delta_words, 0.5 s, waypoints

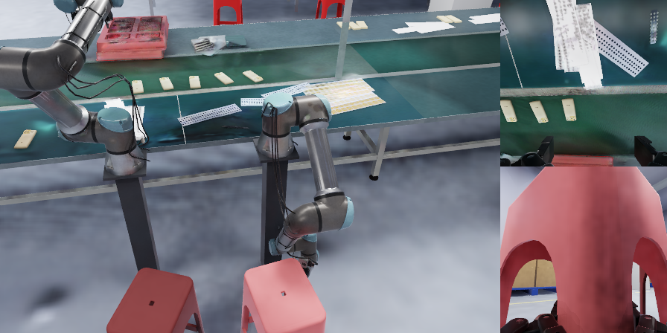R 159 1489 1052, -43 -20 -88, -90 0 44, 67. L -618 587 1677, -8 88 48, -99 0 -17, 87. Camera 1016, 0 61 79, 100 0 0

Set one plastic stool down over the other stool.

R left 34 up 185 near 102 tipnear 20 cw 1 tipleft 9 close 41
